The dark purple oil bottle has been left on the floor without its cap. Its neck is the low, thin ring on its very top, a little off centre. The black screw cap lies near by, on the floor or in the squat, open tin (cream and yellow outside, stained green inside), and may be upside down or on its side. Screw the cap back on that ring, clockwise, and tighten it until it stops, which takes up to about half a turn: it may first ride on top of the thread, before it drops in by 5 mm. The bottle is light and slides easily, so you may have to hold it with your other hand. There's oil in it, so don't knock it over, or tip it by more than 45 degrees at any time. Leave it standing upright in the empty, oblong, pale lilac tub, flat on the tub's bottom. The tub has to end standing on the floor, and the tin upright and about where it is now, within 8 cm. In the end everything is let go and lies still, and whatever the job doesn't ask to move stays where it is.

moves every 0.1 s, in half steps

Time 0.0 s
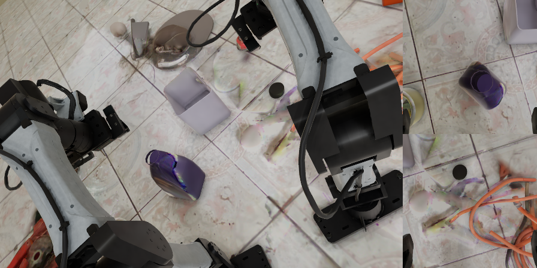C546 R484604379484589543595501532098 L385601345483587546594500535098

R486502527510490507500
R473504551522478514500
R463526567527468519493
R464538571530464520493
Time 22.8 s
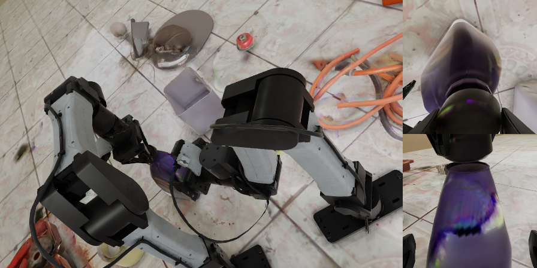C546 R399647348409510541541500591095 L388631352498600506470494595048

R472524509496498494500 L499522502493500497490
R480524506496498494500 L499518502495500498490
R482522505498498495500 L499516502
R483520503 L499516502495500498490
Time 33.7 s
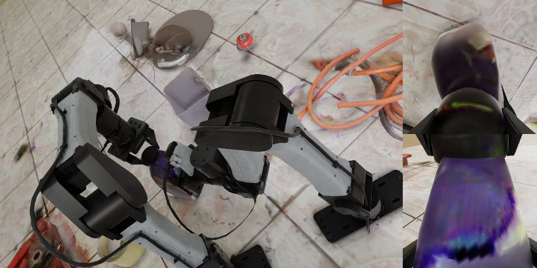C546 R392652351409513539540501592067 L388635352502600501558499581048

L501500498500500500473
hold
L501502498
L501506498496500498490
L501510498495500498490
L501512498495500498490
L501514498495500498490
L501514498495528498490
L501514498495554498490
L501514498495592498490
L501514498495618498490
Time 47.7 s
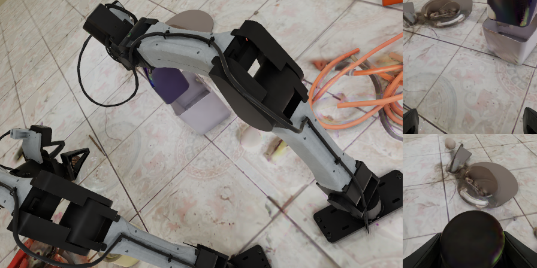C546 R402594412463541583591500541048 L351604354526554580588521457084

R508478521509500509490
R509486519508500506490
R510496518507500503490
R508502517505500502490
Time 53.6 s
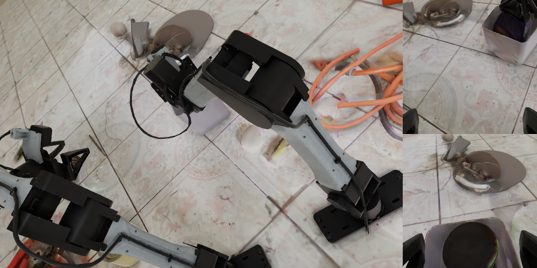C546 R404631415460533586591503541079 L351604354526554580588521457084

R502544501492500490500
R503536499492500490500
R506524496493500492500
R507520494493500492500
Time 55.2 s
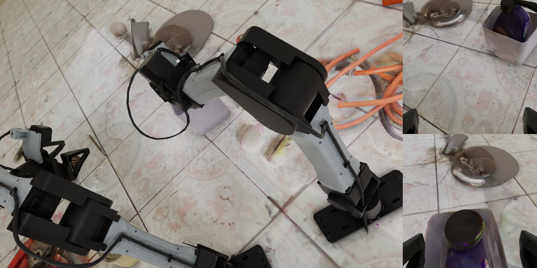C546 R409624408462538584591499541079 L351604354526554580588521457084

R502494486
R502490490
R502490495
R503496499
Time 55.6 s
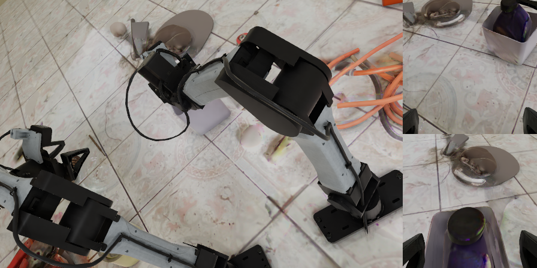C546 R409623406462537584591501541079 L351604354526554580588521457084

hold
R500504500
hold
hold
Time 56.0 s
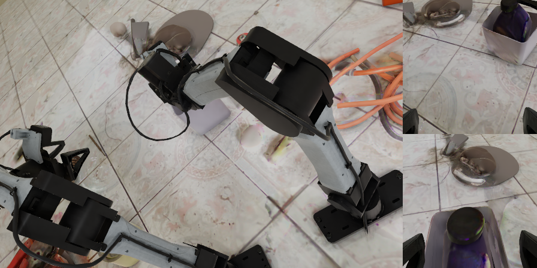C546 R410623406462537585591501541079 L351604354526554580588521457084

hold
hold
hold
hold
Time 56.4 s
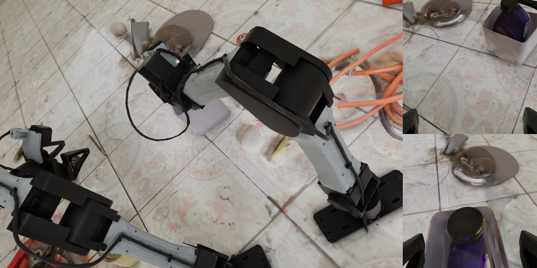C546 R410623406462537585591501541079 L351604354526554580588521457084

hold
hold
hold
hold
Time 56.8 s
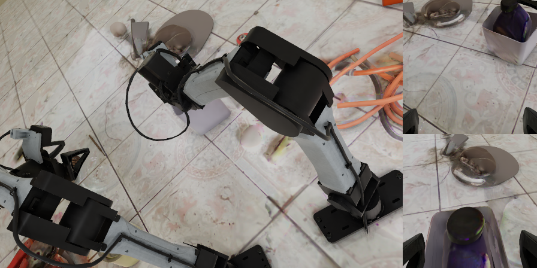C546 R410623406462537585591501541079 L351604354526554580588521457084

done
